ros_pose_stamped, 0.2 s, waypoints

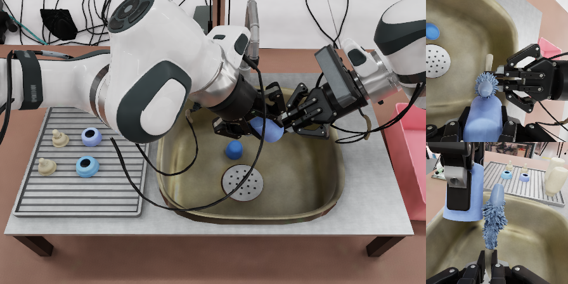R 444 -128 273, -14 79 -60, 96 26 11, 12. L 400 -91 334, 14 -57 -81, 17 -79 59, 44. Camera -1 7 873, 56 1 -83, 2 -100 0
right_pose: {position: {x: 0.4438, y: -0.1284, z: 0.2735}, orientation: {x: -0.525, y: -0.724, z: -0.310, w: 0.322}}
right_gripper: {position: 0.0124}
left_pose: {position: {x: 0.3997, y: -0.0907, z: 0.3336}, orientation: {x: 0.946, y: 0.103, z: 0.038, w: 0.306}}
left_gripper: {position: 0.0437}

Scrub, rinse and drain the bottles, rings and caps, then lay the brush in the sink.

right_pose: {position: {x: 0.4390, y: -0.1290, z: 0.2699}, orientation: {x: -0.509, y: -0.734, z: -0.306, w: 0.329}}
right_gripper: {position: 0.0000}
left_pose: {position: {x: 0.3994, y: -0.0906, z: 0.3338}, orientation: {x: 0.946, y: 0.103, z: 0.038, w: 0.306}}
left_gripper: {position: 0.0039}
